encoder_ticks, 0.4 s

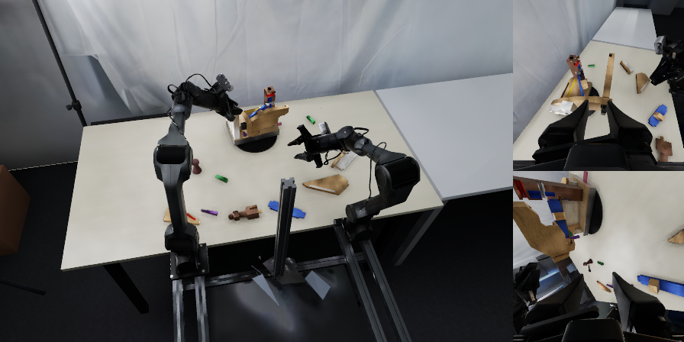R joints 9 71 -35 64 38 14, 265 -131 194, 47 61 -63, -53 -37 -76, 46. L joints -11 107 -99 -50 64 74, 417 55 289, 25 -74 -62, -95 -30 -2, 28. Camera -560 166 1146, 62 -12 -78, -18 -98 0
2153,2858,1644,2778,2485,2204,46,1921,3264,927,1480,2780,2894,28

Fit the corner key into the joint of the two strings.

2153,2858,1644,2778,2485,2204,47,1969,3240,959,1592,2785,2797,27
